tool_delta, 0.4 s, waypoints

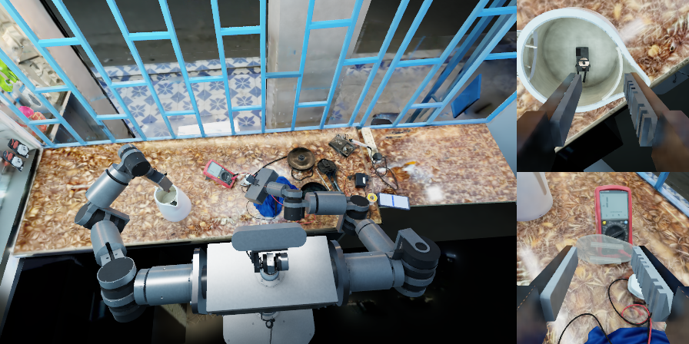R -85 1110 542, -66 60 46, 50 -10 86, 33. L -428 1097 507, 13 99 -2, 85 -12 -52, 27. Camera 1332, -2 88 47, 100 2 0

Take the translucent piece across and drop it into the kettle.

R525497498499508479489 L500500500500500500499
